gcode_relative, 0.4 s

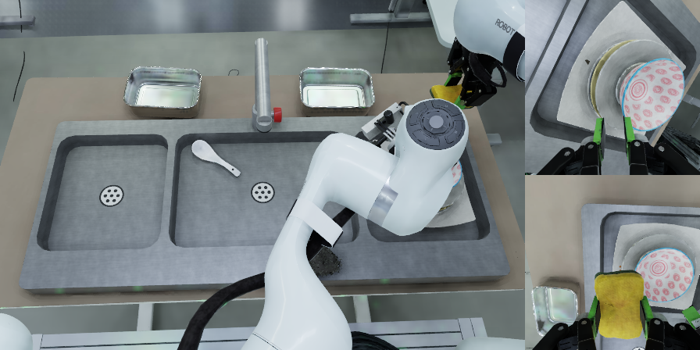R 515 -406 233, 0 -1 -100, -100 -8 0, 44. L 369 -325 147, 25 -29 -92, 54 -75 39, 22. Camera -4 4 878, 48 -3 -88, -4 -100 2

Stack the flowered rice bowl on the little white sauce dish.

T1 G91 G1 X0.0 Y0.0 Z0.0 A0.0 B0.0 C0.0 S4.7
T2 G91 G1 X-26.3 Y30.0 Z14.2 A0.0 B0.0 C0.0 S22.5
